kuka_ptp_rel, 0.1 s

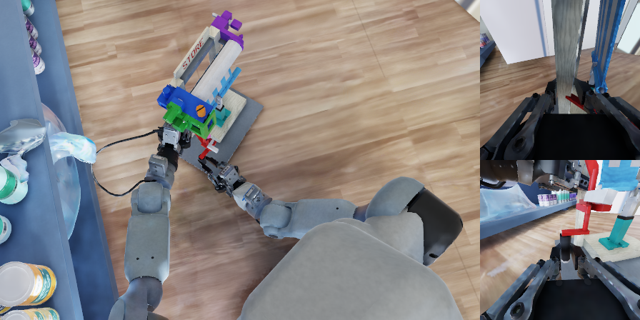R joints -69 71 -10 66 19 30 28, 461 -154 99, 97 3 -24, 4 -100 0, 18. L joints 27 -85 37 -41 -34 -17 18, 577 -209 189, 48 -84 -25, -87 -50 0, 32. Camera 116 44 1433, 19 -20 -96, -72 -69 0

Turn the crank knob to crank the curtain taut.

R: PTP_REL {A1 -0.02, A2 -0.03, A3 -0.04, A4 0.05, A5 0.01, A6 -0.01, A7 0.05}
R: GRIP(0.0)
L: GRIP(0.0)
